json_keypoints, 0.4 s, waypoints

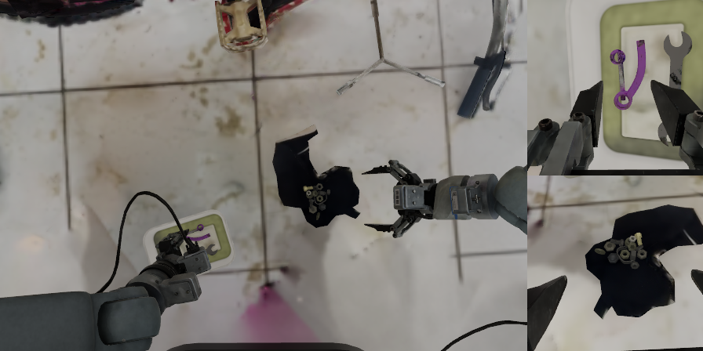R 349 -197 118, -2 71 -71, 100 3 0, 100. L 262 163 50, 31 -17 -94, -93 -28 -25, 40. Camera 369 14 1001, 3 -1 -100, -1 -100 1
{"right": {"points": [351.8, -281.7, 202.8, 289.0, -198.9, 117.9, 409.1, -195.1, 117.9]}, "left": {"points": [224.9, 183.1, 162.5, 234.2, 154.9, 42.5, 289.6, 171.6, 57.7]}}

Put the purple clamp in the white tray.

{"right": {"points": [351.6, -281.5, 203.0, 288.5, -198.7, 118.0, 409.4, -195.0, 117.9]}, "left": {"points": [225.0, 226.4, 261.8, 214.7, 191.8, 136.6, 308.8, 219.9, 162.3]}}
